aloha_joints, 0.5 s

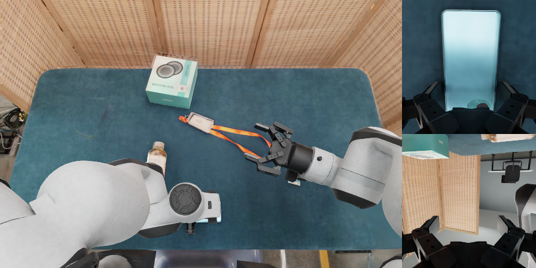R joints 3 3 -22 -154 89 88 -22, 415 -125 253, 29 96 0, -96 29 0, 85. L joints -19 9 -16 -167 32 176 -30, 229 30 12, 0 0 -100, -99 -13 0, 85. Camera 162 -9 908, 36 4 -93, 10 -99 0
[-0.326, 0.162, -0.282, -2.918, 0.567, 3.065, -0.516, 1.00, 0.053, 0.053, -0.384, -2.686, 1.545, 1.541, -0.382, 1.00]

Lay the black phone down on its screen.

[-0.286, -0.346, -0.595, -2.971, -0.430, 2.639, 0.196, 1.00, 0.053, 0.053, -0.384, -2.686, 1.545, 1.541, -0.382, 1.00]
